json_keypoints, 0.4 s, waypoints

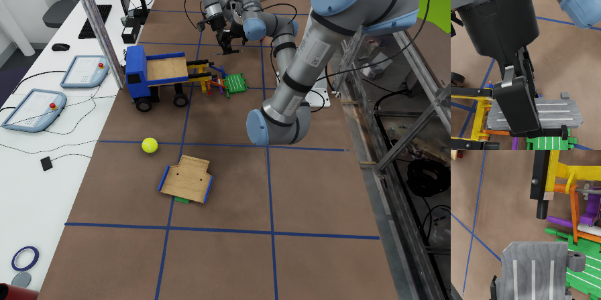R 405 -31 206, -37 51 -78, 28 -73 -62, 74. L 379 22 281, 17 -33 -93, -95 -30 -7, 87. Camera 379 1118 998, 2 -57 -82, -100 -3 0
{"right": {"points": [449.8, -92.5, 299.0, 392.0, 3.1, 235.0, 418.5, -65.5, 177.0]}, "left": {"points": [358.1, 61.3, 392.0, 328.0, 5.7, 276.8, 429.9, 37.4, 284.6]}}

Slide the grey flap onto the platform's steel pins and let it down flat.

{"right": {"points": [449.3, -91.4, 299.7, 397.1, -10.3, 223.3, 412.2, -49.7, 190.1]}, "left": {"points": [368.1, 40.5, 333.6, 338.3, -16.5, 218.9, 440.3, 16.4, 226.4]}}
